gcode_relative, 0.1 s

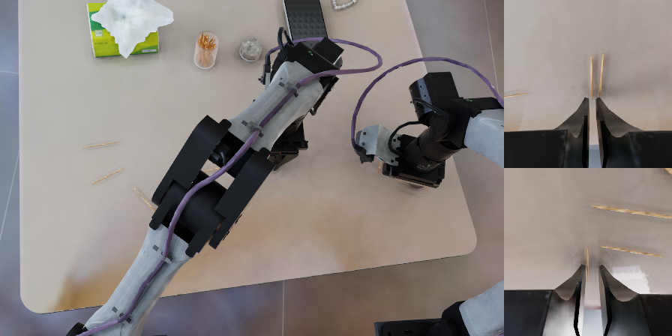R 290 -286 13, 0 -1 -100, 96 -26 0, 14. L 322 -10 20, -1 1 -100, 0 -100 -1, 7. Camera 0 203 859, 34 -19 -92, -7 -98 18

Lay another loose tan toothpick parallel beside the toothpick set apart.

T1 G91 G1 X0.0 Y0.0 Z0.0 A0.1 B-0.1 C0.1 S0.0
T2 G91 G1 X0.5 Y0.1 Z-0.1 A0.0 B0.0 C0.0 S28.0
